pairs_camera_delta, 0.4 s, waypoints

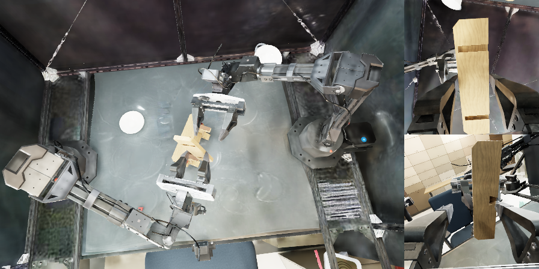R 16 0 639, -31 85 -42, -92 -15 37, 62. L -14 54 648, 29 -82 49, -93 -12 35, 45. Camera 923, -2 -31 -95

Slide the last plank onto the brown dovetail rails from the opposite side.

R: position x=-2 y=+3 z=+4 rotation rx=-1.7 ry=+2.1 rz=-1.2 | L: position x=+16 y=+2 z=-6 rotation rx=+1.6 ry=+3.2 rz=-1.6 grip=-45
